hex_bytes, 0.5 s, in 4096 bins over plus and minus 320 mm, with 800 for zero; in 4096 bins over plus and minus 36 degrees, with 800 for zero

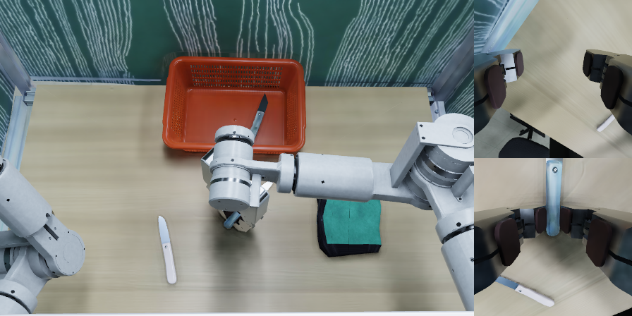R -6 1206 366, 0 100 -1, 71 0 -70, 30. L -476 1101 305, -1 100 0, 76 1 65, 102. Camera 1216, 0 92 40, 100 0 0

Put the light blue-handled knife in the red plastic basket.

802801823800800800CE9800800800800800800000
